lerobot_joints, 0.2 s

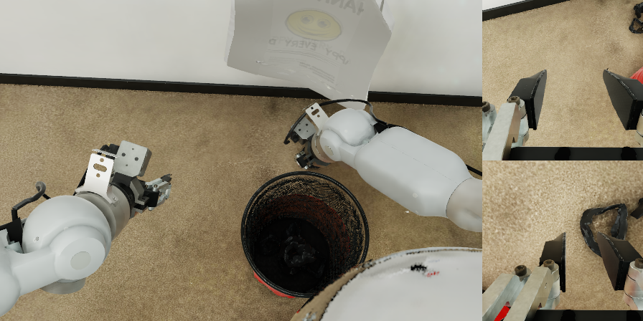R joints -1 73 -62 50 68 -40 1, 538 -69 56, 19 18 -97, 62 -78 -2, 32. L joints -24 -8 77 -135 -100 20 -43, 383 225 372, 55 -16 -82, -27 -96 0, 55. Camera 115 65 1180, 34 1 -94, 4 -100 0
{"right_j1.pos": -0.8, "right_j2.pos": 73.4, "right_j3.pos": -61.6, "right_j4.pos": 49.6, "right_j5.pos": 68.2, "right_j6.pos": -40.4, "right_j7.pos": 0.5, "right_grip.pos": 33, "left_j1.pos": -23.9, "left_j2.pos": -8.0, "left_j3.pos": 77.3, "left_j4.pos": -135.2, "left_j5.pos": -100.0, "left_j6.pos": 20.1, "left_j7.pos": -43.0, "left_grip.pos": 56}

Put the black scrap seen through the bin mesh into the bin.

{"right_j1.pos": -0.6, "right_j2.pos": 80.1, "right_j3.pos": -65.5, "right_j4.pos": 37.6, "right_j5.pos": 66.6, "right_j6.pos": -39.2, "right_j7.pos": -4.2, "right_grip.pos": 32, "left_j1.pos": -23.9, "left_j2.pos": -8.0, "left_j3.pos": 77.3, "left_j4.pos": -135.2, "left_j5.pos": -100.0, "left_j6.pos": 20.1, "left_j7.pos": -43.0, "left_grip.pos": 57}
